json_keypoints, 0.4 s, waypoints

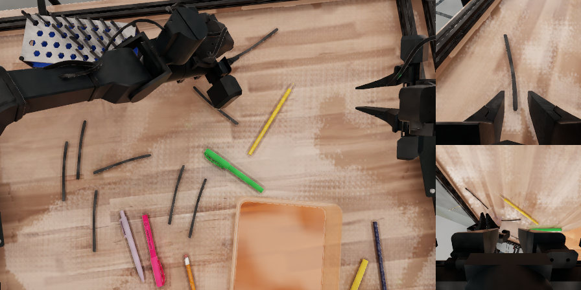R 124 -268 117, 24 75 -61, -94 3 -34, 30. L 257 -62 32, 28 -72 -63, -93 -37 1, 21. Camera 5 -8 699, 11 -1 -99, -11 -99 0
{"right": {"points": [94.6, -357.8, 190.9, 147.3, -268.4, 125.7, 100.7, -267.1, 108.7]}, "left": {"points": [223.2, 24.3, 107.9, 237.9, -69.8, 32.1, 276.0, -54.7, 31.8]}}

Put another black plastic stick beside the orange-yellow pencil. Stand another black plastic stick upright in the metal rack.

{"right": {"points": [95.2, -357.8, 191.4, 148.2, -268.6, 126.2, 101.5, -267.0, 109.4]}, "left": {"points": [224.2, 19.7, 86.3, 240.0, -74.5, 11.1, 275.9, -60.2, 10.6]}}
